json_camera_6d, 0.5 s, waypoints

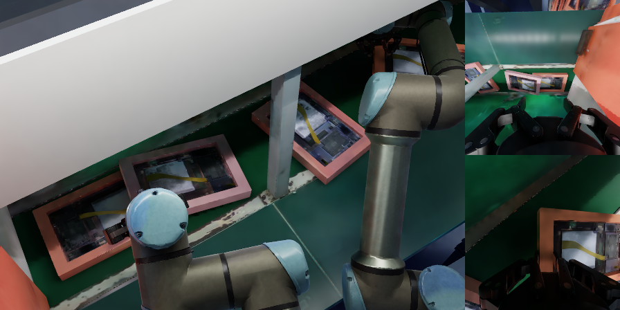R 471 -311 1618, 25 58 77, 95 -1 -31, 35. L -163 117 932, -23 12 96, -87 41 -26, 88. Camera 1275, 0 -56 -83
{"right": {"position": [0.471, -0.311, 1.618], "rotation": [0.172, -0.813, 0.556, 0.951, -0.009, -0.308], "gripper": 0.035}, "left": {"position": [-0.163, 0.117, 0.932], "rotation": [0.429, 0.903, -0.011, -0.873, 0.412, -0.263], "gripper": 0.088}}

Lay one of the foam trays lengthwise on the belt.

{"right": {"position": [0.502, -0.316, 1.633], "rotation": [-0.158, -0.818, 0.554, 0.954, -0.271, -0.128], "gripper": 0.000}, "left": {"position": [-0.163, 0.117, 0.932], "rotation": [0.429, 0.903, -0.011, -0.873, 0.412, -0.263], "gripper": 0.088}}
